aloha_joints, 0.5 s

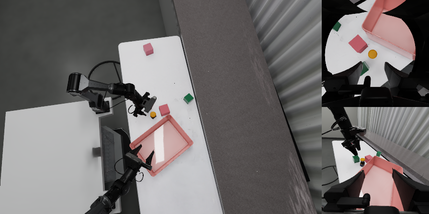R joints 36 73 -31 -34 -22 15, 269 -38 215, 63 72 -30, 78 -57 26, 71. L joints -11 81 -52 -16 45 30, 296 204 142, 33 -24 -91, -58 -82 0, 61. Camera 340 -108 1255, 4 27 -96, 99 -13 0
[-0.196, 1.422, -0.909, -0.284, 0.787, 0.527, 0.61, 0.629, 1.268, -0.535, -0.593, -0.391, 0.259, 0.71]

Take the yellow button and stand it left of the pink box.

done
